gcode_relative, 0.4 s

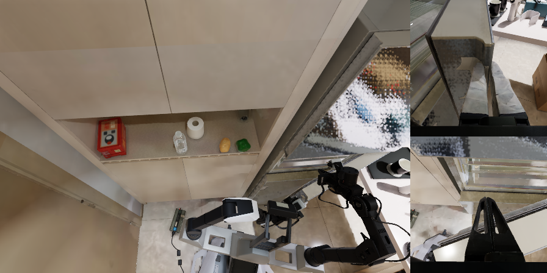R 329 -226 393, 73 23 -64, 30 -95 0, 0. L 198 -188 286, 61 -78 -14, -79 -61 0, 9. Camera -123 249 1311, 50 10 -86, 19 -98 0

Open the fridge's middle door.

T2 G91 G1 X-7.0 Y-6.6 Z0.2 A0.2 B0.0 C1.3 S0.0
